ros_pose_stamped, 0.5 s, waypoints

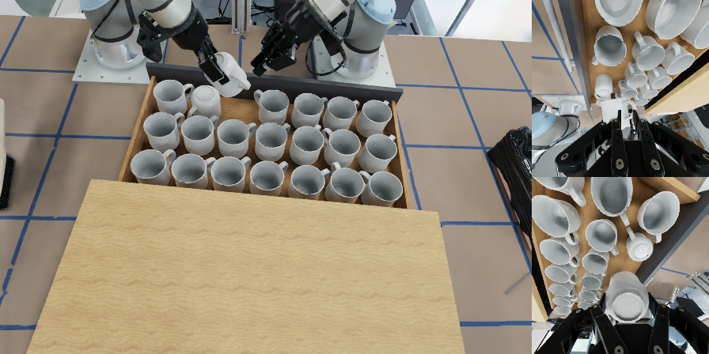R 272 -41 223, -13 44 -89, -96 -28 1, 76. L 281 45 245, 20 -66 -72, 98 16 12, 26. Camera 878 14 795, -49 7 -87, 2 100 7
right_pose: {position: {x: 0.2717, y: -0.0406, z: 0.2230}, orientation: {x: -0.777, y: 0.585, z: 0.189, w: 0.139}}
right_gripper: {position: 0.0759}
left_pose: {position: {x: 0.2815, y: 0.0446, z: 0.2451}, orientation: {x: 0.618, y: 0.693, z: -0.193, w: 0.318}}
left_gripper: {position: 0.0265}

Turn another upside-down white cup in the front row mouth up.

right_pose: {position: {x: 0.2812, y: -0.0572, z: 0.2428}, orientation: {x: -0.805, y: 0.440, z: 0.279, w: 0.285}}
right_gripper: {position: 0.0360}
left_pose: {position: {x: 0.2908, y: 0.0329, z: 0.2607}, orientation: {x: 0.531, y: 0.725, z: -0.267, w: 0.349}}
left_gripper: {position: 0.0262}
